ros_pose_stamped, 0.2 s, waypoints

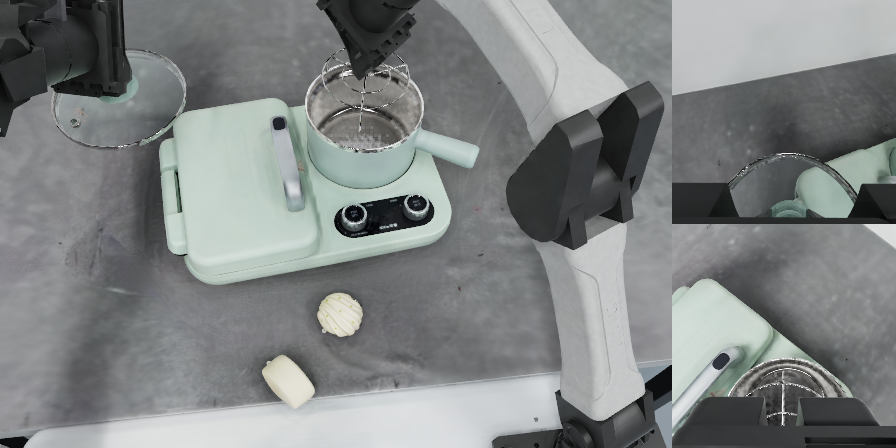R 446 -99 200, 36 36 -86, 70 -71 -1, 1. L 431 191 240, 80 -21 -57, -25 -97 0, 27. Camera -116 7 760, 52 -7 -85, -12 -99 1
right_pose: {position: {x: 0.4456, y: -0.0991, z: 0.1995}, orientation: {x: -0.892, y: -0.364, z: -0.246, w: 0.104}}
right_gripper: {position: 0.0010}
left_pose: {position: {x: 0.4311, y: 0.1914, z: 0.2397}, orientation: {x: 0.878, y: -0.113, z: 0.462, w: 0.058}}
left_gripper: {position: 0.0267}

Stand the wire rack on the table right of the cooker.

right_pose: {position: {x: 0.4448, y: -0.1016, z: 0.1997}, orientation: {x: -0.892, y: -0.363, z: -0.248, w: 0.104}}
right_gripper: {position: 0.0000}
left_gripper: {position: 0.0000}
